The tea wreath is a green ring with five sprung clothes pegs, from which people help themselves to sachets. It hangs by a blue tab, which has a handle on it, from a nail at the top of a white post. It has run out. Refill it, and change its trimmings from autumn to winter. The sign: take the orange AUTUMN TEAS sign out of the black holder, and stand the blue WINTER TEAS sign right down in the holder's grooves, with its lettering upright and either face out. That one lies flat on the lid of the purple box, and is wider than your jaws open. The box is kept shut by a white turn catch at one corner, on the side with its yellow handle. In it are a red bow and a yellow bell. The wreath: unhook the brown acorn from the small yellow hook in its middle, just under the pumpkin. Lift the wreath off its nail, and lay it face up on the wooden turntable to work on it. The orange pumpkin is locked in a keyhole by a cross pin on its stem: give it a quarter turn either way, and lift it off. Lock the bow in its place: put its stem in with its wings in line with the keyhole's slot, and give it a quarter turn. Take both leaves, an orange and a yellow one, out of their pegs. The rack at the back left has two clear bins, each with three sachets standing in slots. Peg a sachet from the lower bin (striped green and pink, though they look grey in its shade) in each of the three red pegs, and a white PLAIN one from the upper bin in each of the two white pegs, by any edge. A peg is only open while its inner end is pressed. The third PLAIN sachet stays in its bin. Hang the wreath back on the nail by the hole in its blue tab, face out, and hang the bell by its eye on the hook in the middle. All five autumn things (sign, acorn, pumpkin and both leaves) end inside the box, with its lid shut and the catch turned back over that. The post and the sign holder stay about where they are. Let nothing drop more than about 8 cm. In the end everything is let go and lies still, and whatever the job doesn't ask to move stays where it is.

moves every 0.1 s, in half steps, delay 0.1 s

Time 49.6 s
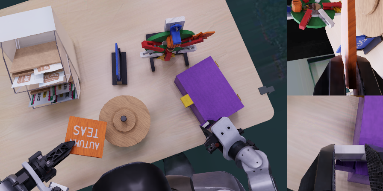C579 R541721271451559564575491566020e570676206 L463698263570536562473593476005e429673191

R502500501496460492490
R502500501498458493490
R503500500498458493490
R504500501498458493490
R504500501499458492490
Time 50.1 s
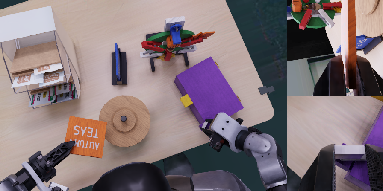C579 R542720271436563544550491586020e576675215 L463698263570536562473593476005e429673191

R504500501499458492490
R504500501500456490490
R504500501500456490490
R504500501502456491490
R504500501502458491490
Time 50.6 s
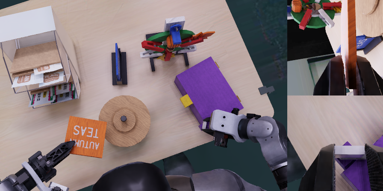C579 R542720271429567521520491598020e580674225 L463698263570536562473593476005e429673191

R504500501502458491490
R504500501503456490490
R507500500503456490490
R507500500501456488490
R507500500503456490490
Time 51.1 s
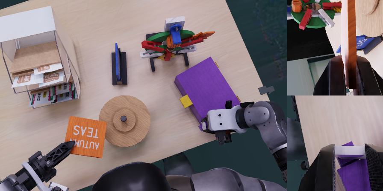C579 R543720272430571498487490599020e582673234 L463698263570536562473593476005e429673191

R507500500503456490490
R507500500503456490490e498480549
R507500500503456490490e497474553
R507500500503456490490
R504502501502474494490
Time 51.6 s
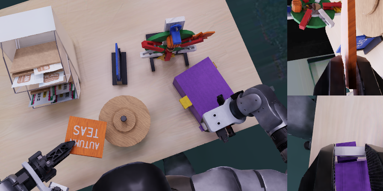C579 R544720273440577478455490589020e581670244 L463698263570536562473593476005e429673191

R504502501501488496490
R503500502
hold
R503500502501498498515
R503500502501498498515
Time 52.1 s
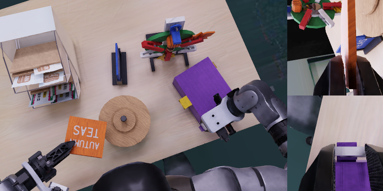C579 R544720273443577473448491585021e581670247 L463698263570536562473593476005e429673191

R502498504501500498511
R501496508
R500496510
R501496511
R501496511
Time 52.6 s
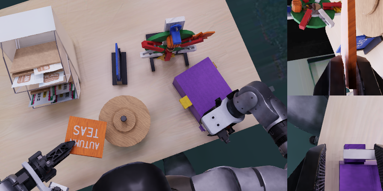C579 R544721271444578471447492584034e581669246 L463698263570536562473593476005e429673191

R508482516509506505500
R514468518514510508500
R517456523520514510505e508464476
R516450525523512513500e507466475
R506460525520506510500
R496472528517502508500
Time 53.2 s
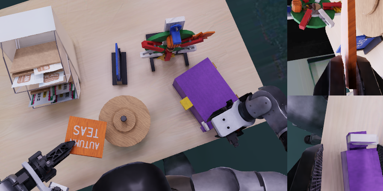C579 R549716271439577480454486587038e582665242 L463698263570536562473593476005e429673191

R496486522510502503500
R498492516
R497492513
R499492512
R499492512
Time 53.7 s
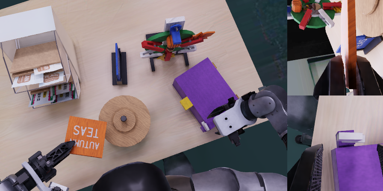C579 R548714273438577484454482587038e582664241 L463698263570536562473593476005e429673191

R499494512
R499494512
R500494510
R500494510
R499494512
R499494512
R499494512
R499494512
R499494512
R499494512
R500494510
R500496507
R499496504
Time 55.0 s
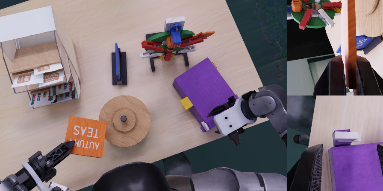C579 R548714273437577485455480587038e582664241 L463698263570536562473593476005e429673191

R500498503
hold
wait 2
R490494507514506498500
R479490514528514496500
R472488516539518495500
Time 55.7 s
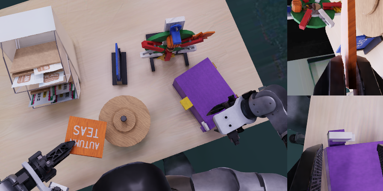C579 R547713274437577490457477587038e582664240 L463698263570536562473593476005e429673191

R471486521545520494500
R471488521545520494500
R470490520543520493500
R463504519542524495500
R457516517540526498500
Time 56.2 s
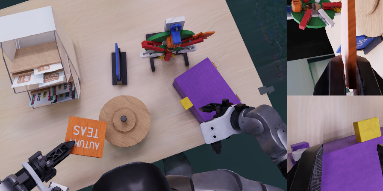C579 R540711277440576524471451582038e582666229 L463698263570536562473593476005e429673191

R458530515537528498500
R460534512534526498500
R474526505524518498500
R480522503524518496500
R482520504529520492500
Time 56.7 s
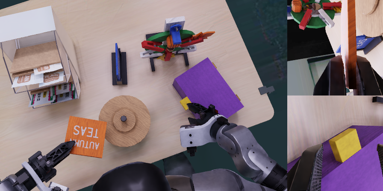C579 R533716280447567552486432572038e579674225 L463698263570536562473593476005e429673191

R483516502523512490500
R486522492519502482500
R483514499522506491500
R482512501524512496500
R483506499516506495500
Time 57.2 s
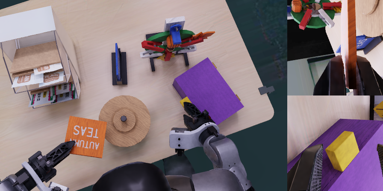C579 R530720282458557570492421560038e565692212 L463698263570536562473593476005e429673191

R484504498512504497500
R484504501514504498500
R484504501517508498500
R483504499517508498500e460506474
R481504498516506499500
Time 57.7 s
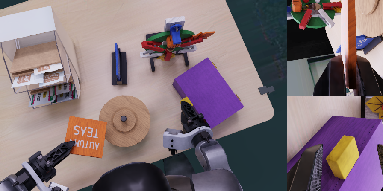C579 R529722283465550579493414551038e559694209 L463698263570536562473593476005e429673191

R482500497510502500500
R484496495
R486494495
R488494496
R489494494
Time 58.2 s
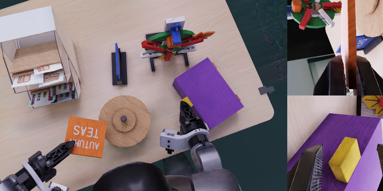C579 R529723284468547583493412547038e555694207 L463698263570536562473593476005e429673191

R488492496
R486492495
R486492495
R486492495
R488492496
R488492496
R488492496
R486492495
R486492495
R490492497
R492494497
R492494497
R492494497
R492494497
R492494497
R492494497
R492494497
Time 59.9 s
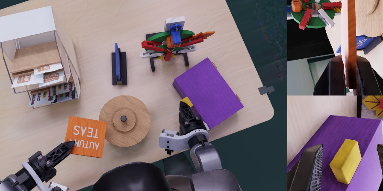C579 R528723283468547582493412547038e555694207 L463698263570536562473593476005e429673191

R494494498
R496494499
hold
hold
hold
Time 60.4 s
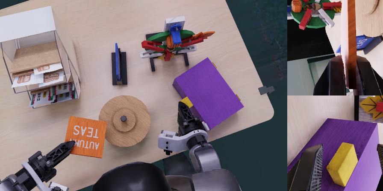C579 R527722283467546583494412546038e555694206 L463698263570536562473593476005e429673191

hold
R502508504500502500507
R504516511500504500507
R510520520500512497500
R515518527500520497500
R519518527500524497500
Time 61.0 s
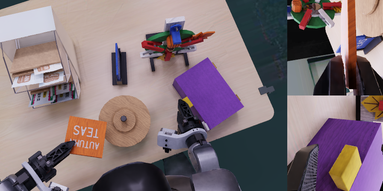C579 R528724285470545584496411546045e553696208 L463698263570536562473593476005e429673191

R521518529500524497500
R514514518498514499500
R508508509498508499500
R503482502497498513500
R503462502496494528500
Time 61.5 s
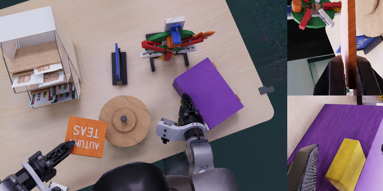C579 R530726289480546587501412547045e549699210 L463698263570536562473593476005e429673191

R502442504495492539500
R505438504494492544500
R511438509491492544500
R515438509491492544500
R520438513489498544500e519506525
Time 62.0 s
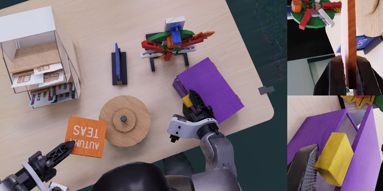C579 R532716289464543582521418553045e556698212 L463698263570536562473593476005e429673191

R524438518490502545500e509512527
R531442522489506544500
R537448521487506543500
R541454522483510542500
R543460523483512542500
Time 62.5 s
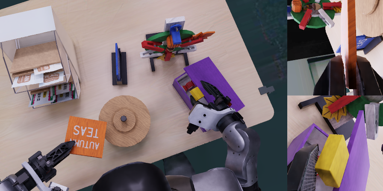C579 R536705292451537579546433559045e560699218 L463698263570536562473593476005e429673191

R546466525479514540500
R548470527478516539500
R551474529476518537500
R551478529475522539500
R552480530475524536500
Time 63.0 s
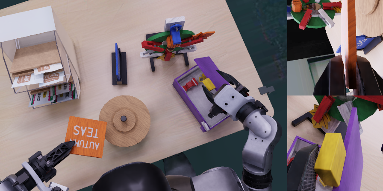C579 R542698297448534578566458563045e563700229 L463698263570536562473593476005e429673191

R554482532473524535500
R556486533473524535500
R557490534475524536500
R556494533475524536500
R554494534476524534500
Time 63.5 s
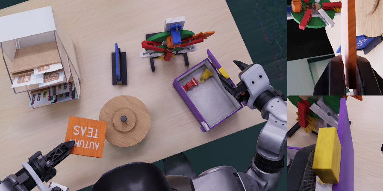C579 R551696303451538579582488556045e567698239 L463698263570536562473593476005e429673191

R554498534478524536500
R554500534478524536500
R537498524486518525500
R534498521487516523500
R530498520489514521500
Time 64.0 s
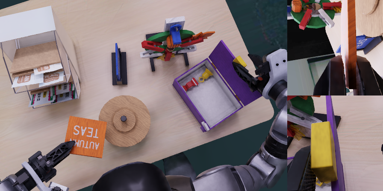C579 R559697308455542579589514544045e569695246 L463698263570536562473593476005e429673191

R533498523489514521500
R523494516495510516500
R517494513496508515500
R515492514497508513500
R516492515497508513500
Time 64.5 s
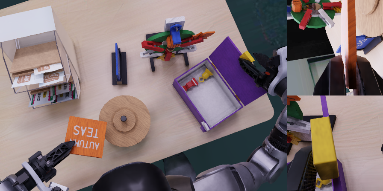C579 R563699311456544578589528535045e570693249 L463698263570536562473593476005e429673191

R516490515497508510500
R517490513498508509500
R516490512498508509500
R516492512498508509500
R513488513500506507500
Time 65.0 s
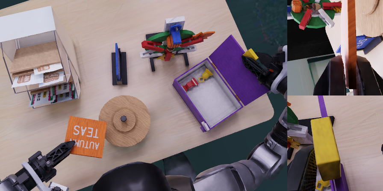C579 R565700312456545578589535530045e570692251 L463698263570536562473593476005e429673191

R510486510502504504500
R507486508
R505484506
R504484508
R504484508
R505484506
R505484506
R505484506506502502500
R505484506506502502500
R505484506
R505484506
R505484506
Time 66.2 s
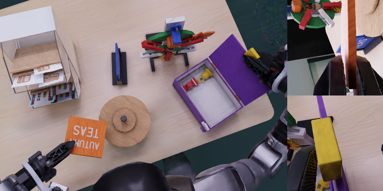C579 R566700313457545578589537528045e570692251 L463698263570536562473593476005e429673191

R505486506
R504490505
R500494503
R500496503
R502496501e508494496
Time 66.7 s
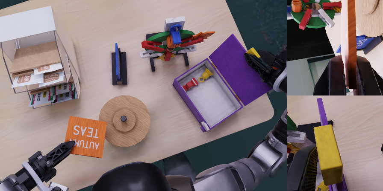C579 R567699313457543579588538528045e570691252 L463698263570536562473593476005e429673191

R502496501e508494496
R497494500
R497496500
hold
hold
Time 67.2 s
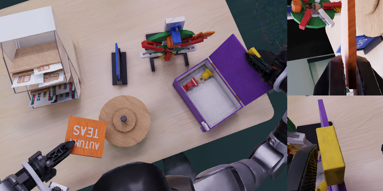C579 R567699313457543580589537527045e571691251 L463698263570536562473593476005e429673191

hold
hold
hold
hold
R506490489 L528494509504506505496
R513484477 L557490518507514510496
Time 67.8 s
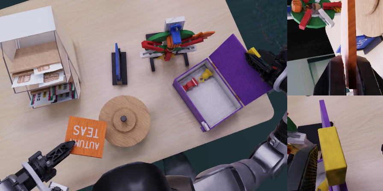C579 R567699313457543579589537528045e571691251 L463698264570536562473593476005e429673192

R516478469 L580488524509520512496
R510482480 L557496514505514506496
R511482479 L556500513504512505496
R512480474 L562500515504514508496
R517478468 L580496521507518513496
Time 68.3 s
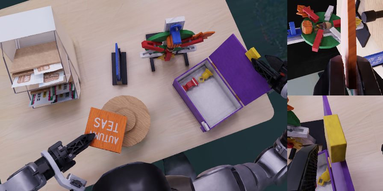C579 R570696308458544579589537527045e573689248 L476694268574536556464593487005e426673199

R510482480 L555506510500512507496
R505490491 L555510510498512506496
R500496497 L560508514500514510496
L580496521509518512496
Re506492492 L553508510501512511496
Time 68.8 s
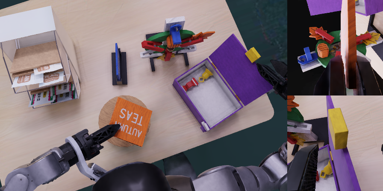C579 R571693305457543580589537528045e575688245 L490692273578538550457590498005e425678212

Re506492492 L553510513503512512496
L559508518506516515496
L571500522510520513496
R504500501 L567514524511520516496
R506500499 L570520527512524517496
